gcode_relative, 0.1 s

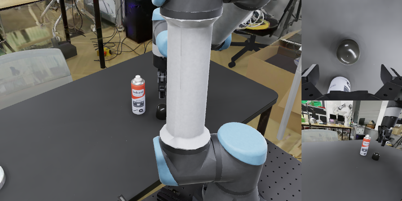R 444 -110 128, -1 0 -100, -75 66 0, 85. Camera -311 490 776, 66 -47 -59, -58 -81 0

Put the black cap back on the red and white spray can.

G91 G1 X0.3 Y-1.0 Z-5.0
